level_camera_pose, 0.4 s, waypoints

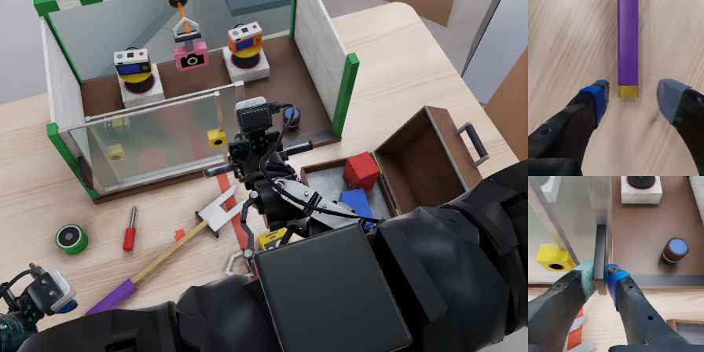R -27 652 432, -24 49 83, 96 -1 29, 8. L -276 738 163, 43 81 40, 68 -1 -73, 37. Camera 787, 0 88 48, 100 0 0
R493663358476549583596499529008 L431684291543581540568499427037

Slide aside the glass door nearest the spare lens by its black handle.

R488663357475550583596500529000 L431684291543581540568499427039
